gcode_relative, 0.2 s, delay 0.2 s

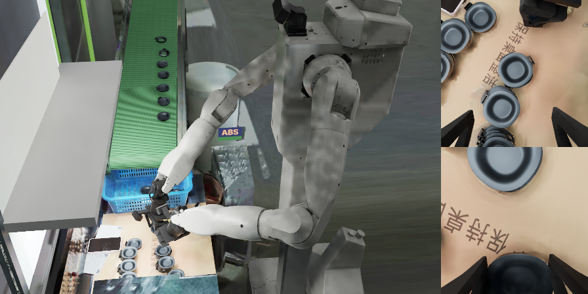R 624 41 38, 20 14 -97, 48 -88 -2, 58. L 552 204 145, 29 -41 -87, -84 -54 -2, 73. Base. Head -6 61. Camera 436 1464 1418, -5 -82 -56, -100 6 0

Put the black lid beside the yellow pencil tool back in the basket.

T1 G91 G1 X0.9 Y-2.1 Z0.4 A-0.1 B-0.1 C-0.1 S52.0
T2 G91 G1 X0.0 Y0.0 Z0.0 A0.0 B0.0 C0.0 S73.6
